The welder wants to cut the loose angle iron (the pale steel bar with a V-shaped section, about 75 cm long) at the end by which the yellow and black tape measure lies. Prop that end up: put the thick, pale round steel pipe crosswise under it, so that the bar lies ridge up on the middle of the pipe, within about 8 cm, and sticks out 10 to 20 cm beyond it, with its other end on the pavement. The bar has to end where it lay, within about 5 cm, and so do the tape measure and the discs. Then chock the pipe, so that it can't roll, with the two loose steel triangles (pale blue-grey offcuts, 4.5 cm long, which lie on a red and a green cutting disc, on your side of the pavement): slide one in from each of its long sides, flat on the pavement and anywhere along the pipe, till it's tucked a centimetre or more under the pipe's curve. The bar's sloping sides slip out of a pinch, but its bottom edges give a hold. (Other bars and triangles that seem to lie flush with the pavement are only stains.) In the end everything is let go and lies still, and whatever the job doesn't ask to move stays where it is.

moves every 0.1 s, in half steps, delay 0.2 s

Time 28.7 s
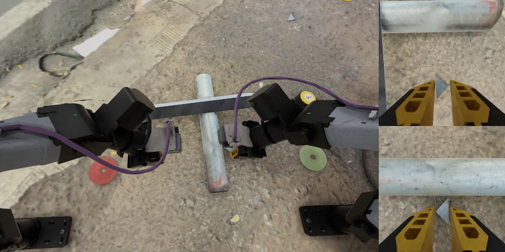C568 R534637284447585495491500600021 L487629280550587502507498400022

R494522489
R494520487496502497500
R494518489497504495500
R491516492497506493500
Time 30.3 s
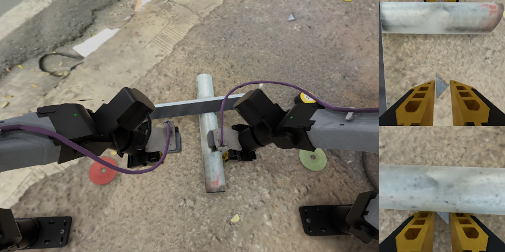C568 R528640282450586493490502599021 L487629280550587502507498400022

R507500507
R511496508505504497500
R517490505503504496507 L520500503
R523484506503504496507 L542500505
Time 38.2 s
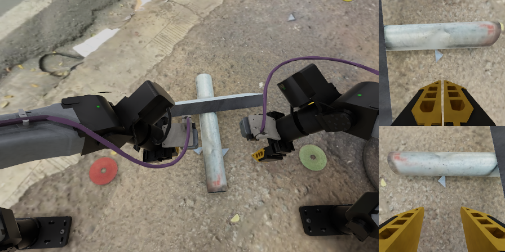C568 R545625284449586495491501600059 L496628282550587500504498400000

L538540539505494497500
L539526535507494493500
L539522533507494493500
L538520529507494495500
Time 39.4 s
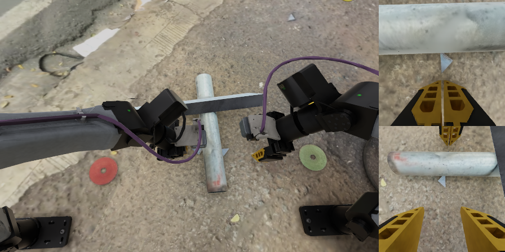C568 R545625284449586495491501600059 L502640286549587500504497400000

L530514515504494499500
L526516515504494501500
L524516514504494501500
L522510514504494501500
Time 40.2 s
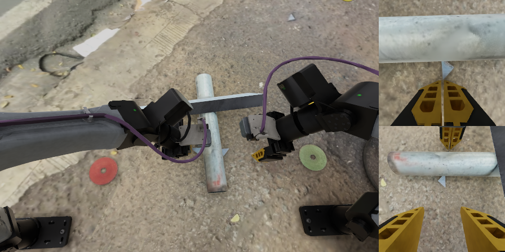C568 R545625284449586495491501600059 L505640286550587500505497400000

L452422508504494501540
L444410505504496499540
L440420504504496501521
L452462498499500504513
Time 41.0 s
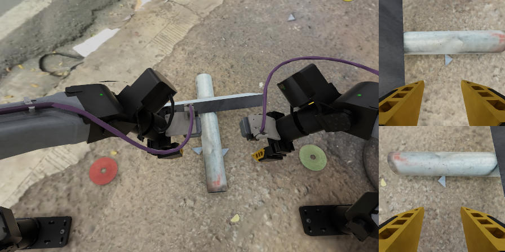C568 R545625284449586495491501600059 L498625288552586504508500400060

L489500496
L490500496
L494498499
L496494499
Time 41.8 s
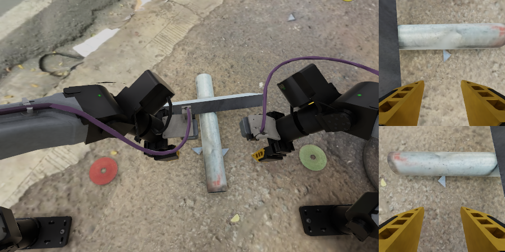C568 R545625284449586495491501600059 L496626287550587502507499400060

hold
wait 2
L510516500500500500460
L518530501500500500460
L528548503500500500460
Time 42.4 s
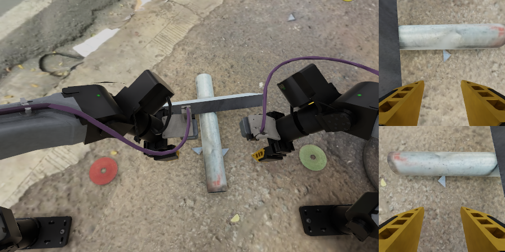C568 R545625284449586495491501600059 L496626287550587502507499400051

L536562504500500500480
L536572504498500502495
L531562499
L531552499
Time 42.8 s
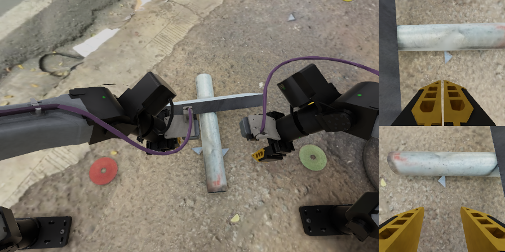C568 R545625284449586495491501600059 L497629287550587503506499400000

L530544501
L528546501
L526548501
L524544500
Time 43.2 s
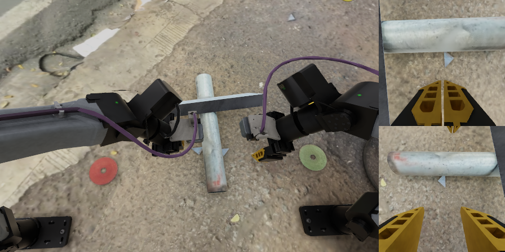C568 R545625284449586495491501600059 L500634287550587502505499400000

L522540500
L522540500
L522542500
L518542501
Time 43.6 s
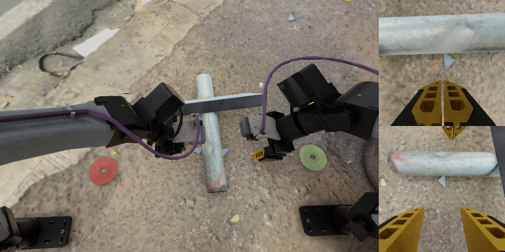C568 R545625284449586495491501600059 L501636287550586502505499400000

L516536501
L514530500
L514530500
L514530500
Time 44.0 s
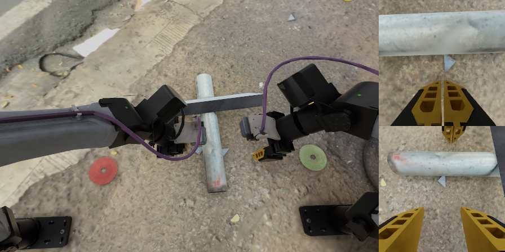C568 R545625284449586495491501600059 L502638287550586501505499400000

L512530500
L510524500
L508512503
L505504505
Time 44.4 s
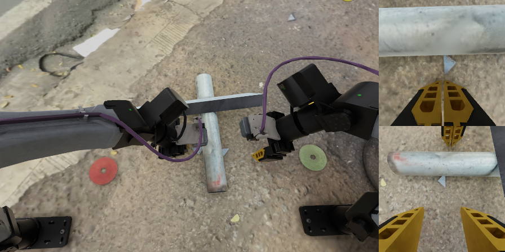C568 R545625284449586495491501600059 L503641287550587501505498400000

L503504505
L499504504
L499504504
L497504504
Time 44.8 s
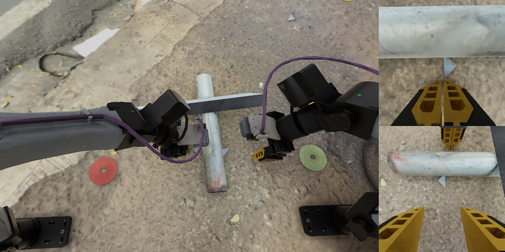C568 R545625284449586495491501600059 L504641287550586501506498400000

L498502502
L498502502
hold
L502502500500500500500
L504500499500500498500
L508500499
L512500500
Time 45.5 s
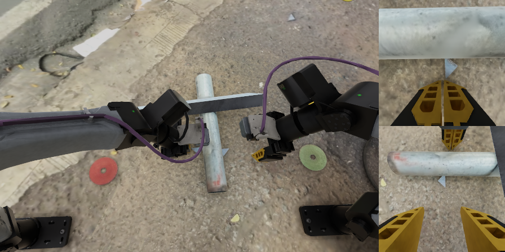C568 R545625284449586495491501600059 L504641287550586502506498400000

L512500500
L513502498
L509502495498500502500
L507502495
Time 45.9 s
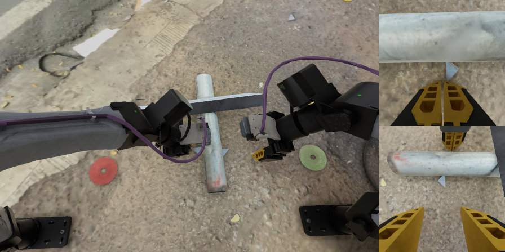C568 R545625284449586495491501600059 L505641288551586503507500400000

L503502494
L497504493
L497504491
L497504491
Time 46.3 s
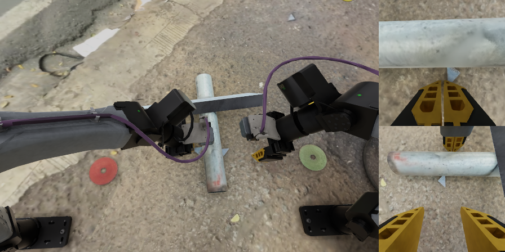C568 R545625284449586495491501600059 L507641289551586504507500400000

L495496493
L493490493
L485478491
L479468490
L457440490498500502540
L437410489498500502540
L431398490498502500540
L436398493501502496521
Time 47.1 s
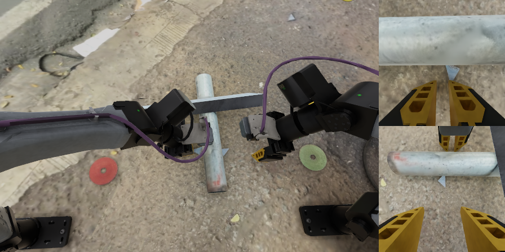C568 R545625284449586495491501600059 L505640288549587502507499400028

L452430494501504496513
L466460486498506498500
L476476484498508498500
L480474486499506496500
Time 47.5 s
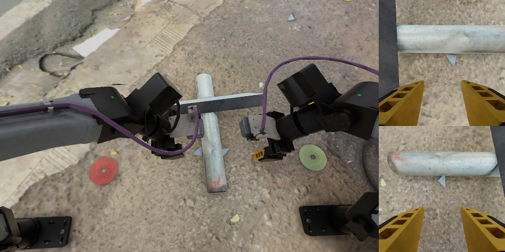C568 R545625284449586495491501600059 L499629288548587504509499400060

L486470489501506494500
L487468492501506492500
L491468492501506492500
L498472498501504492500
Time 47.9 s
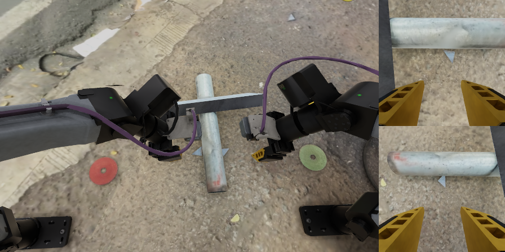C568 R545625284449586495491501600059 L497630287546588503508498400060

L501484496501502494500
L501498496
L500504498
hold
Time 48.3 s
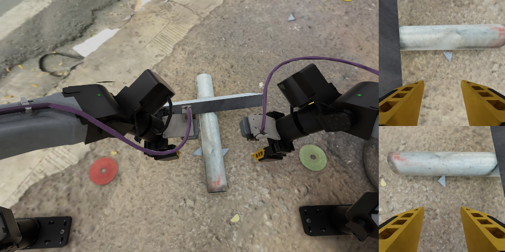C568 R545625284449586495491501600059 L496626287550587502507499400060

L504498503
L504500503
L504500503
L504500503
L504500503
L504500503
L504500503
hold
L504498503
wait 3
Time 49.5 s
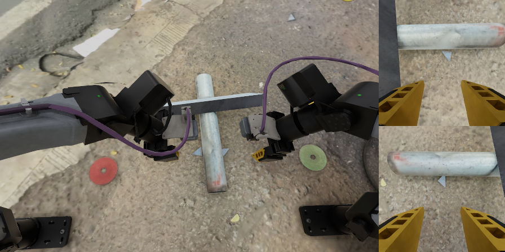C568 R545625284449586495491501600059 L496626286550587502506499400060

L513514496500500500463
L522528492500500500463
L533546487500500502480
L536564482
L532574479495498507500
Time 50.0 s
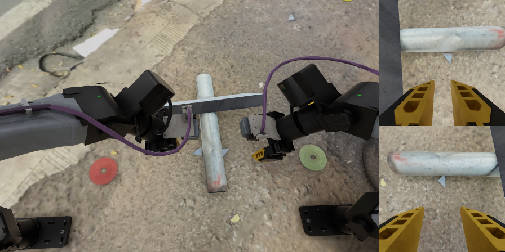C568 R545625284449586495491501600059 L497626287551586503506500400024

L518560489497496508500
L513550496499494506500
L511548498499494506500
L509552495499494508500
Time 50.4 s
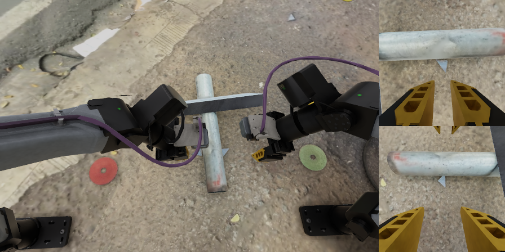C568 R545625284449586495491501600059 L503631284552585501504499400023

L505556493498494510500
L503552494498496510500
L501548496501496508500
L500548498501496508500
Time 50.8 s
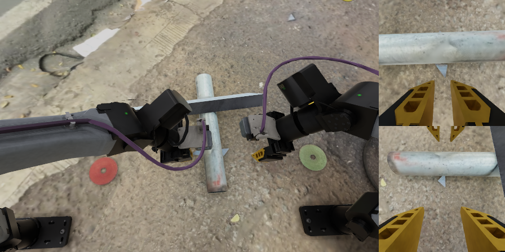C568 R545625284449586495491501600059 L505634283553585501505499400023

L500550498498496510500
L498548498498496510500
L496544499498494510500
L496534499501496508500
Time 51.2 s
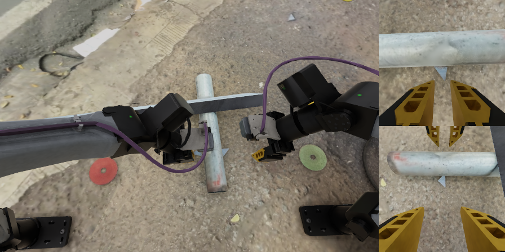C568 R545625284449586495491501600059 L507636283553585501504499400023

L496532499501496508500
L494532499501496508500
L492532499498496510500
L492530499499496508500
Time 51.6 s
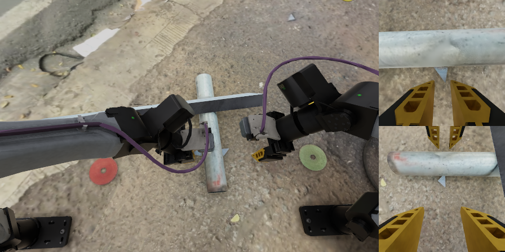C568 R545625284449586495491501600059 L507637283553585502505499400023

L492522499499498506500
L494510499
hold
hold
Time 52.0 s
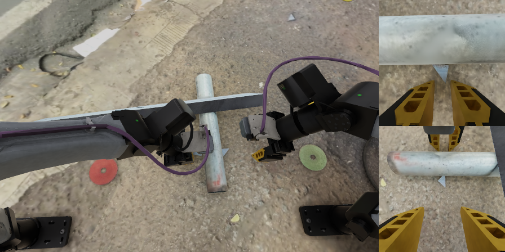C568 R545625284449586495491501600059 L506641283550586502506499400023

hold
L501502496500500502488
L503502492500500502488
L505502493500500500492
L507502497500500498500
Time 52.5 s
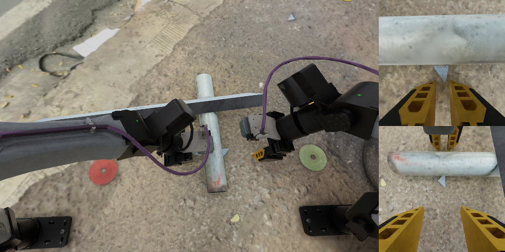C568 R545625284449586495491501600059 L506641282550586502506499400015

L511502498499500496500
L514502500
L516502501
L518502499
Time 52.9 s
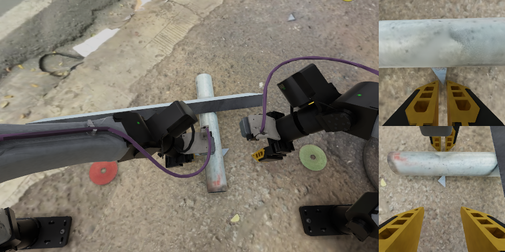C568 R545625284449586495491501600059 L507641282551586503507499400009

L522504500498500502500
L524504500
L522504500499500504500
L514504498499500506500
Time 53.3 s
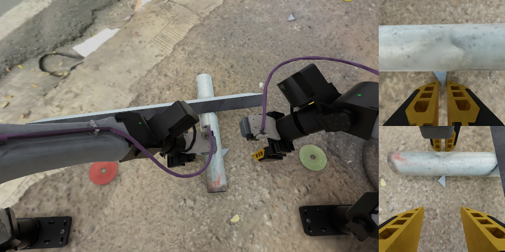C568 R545625284449586495491501600059 L509641282552585503507499400009

L509506497497500506500
L505506497497502506500
L505506497
L505506497
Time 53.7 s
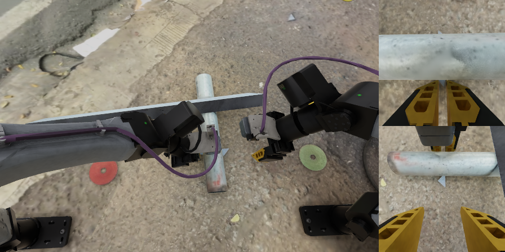C568 R545625284449586495491501600059 L511641283551586504507500400009

L505506497
L505506497
L505506497
L505506497
L503504496497502504512
L501502496497502504512
L496498497497502504513
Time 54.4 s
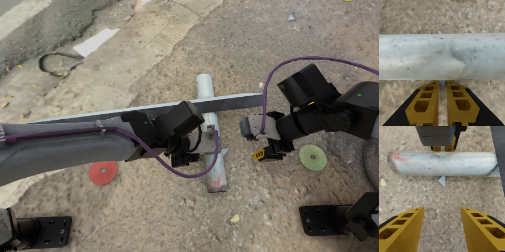C568 R545625284449586495491501600059 L511641283551586504507500400009

L491496494497502506507
L487490494497502506512
L481484495497502506509
L463464493497502504531
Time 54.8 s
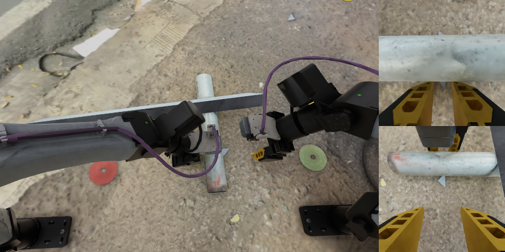C568 R545625284449586495491501600059 L511641283551586504508500400028

L445446490497502504527
L425426489497502504513
L416406492
L429404500
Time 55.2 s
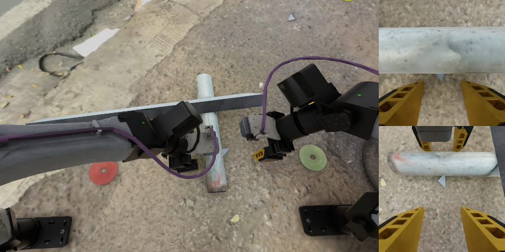C568 R545625284449586495491501600059 L508640281548587503508499400060

L442418496501504494500
L461448489499508496500
L474468485496508497500
L484474489496508497500
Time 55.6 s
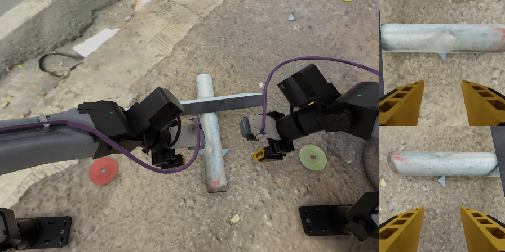C568 R545625284449586495491501600059 L499630282548587505510500400060

L487472492497506495500
L489470492499506494500
L491470494499506494500
L493470495499506494500
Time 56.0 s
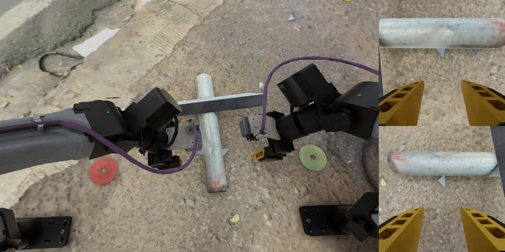C568 R545625285449586495491501600059 L497630281547588504509499400060

L496476497499504494500
L499488496
hold
hold
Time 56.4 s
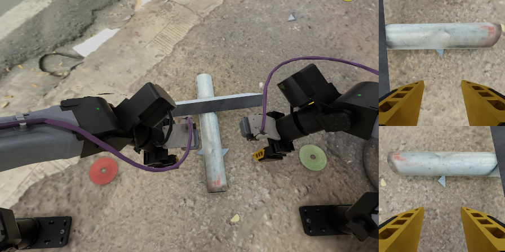C568 R545625285449586495491501600059 L496626281549587502507499400060

hold
hold
hold
hold
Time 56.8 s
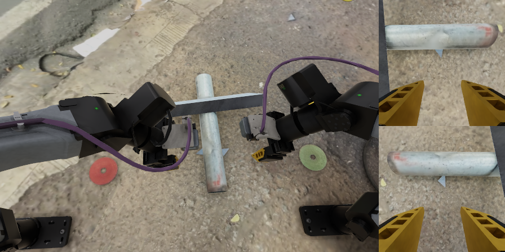C568 R545625285449586495491501600059 L496626281550587501506498400060

hold
hold
hold
hold
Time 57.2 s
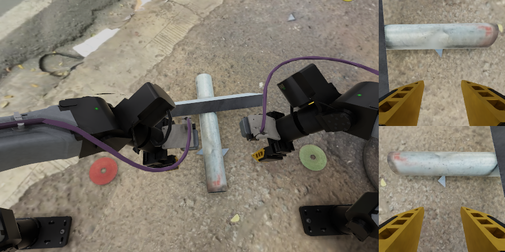C568 R545625285449586495491501600059 L496626280550587501506498400060

hold
hold
hold
hold
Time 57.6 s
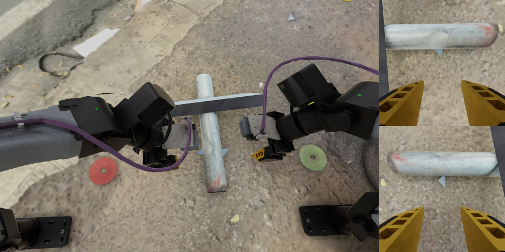C568 R545625285449586495491501600059 L496626280550587501506498400060

hold
hold
hold
hold
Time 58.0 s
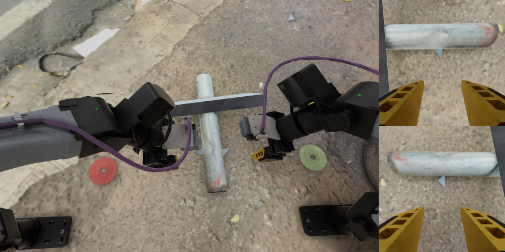C568 R545625285449586495491501600059 L496626280550587501506498400060

done
